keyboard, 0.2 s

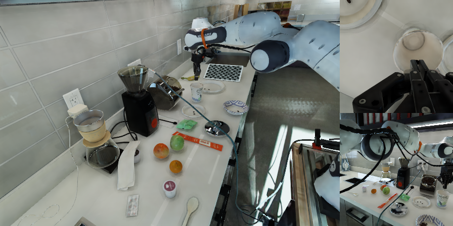R 139 432 1058, -4 100 7, 5 8 -100, 8. Camera 593, -4 54 84, 100 7 0

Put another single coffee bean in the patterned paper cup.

> f3 x8
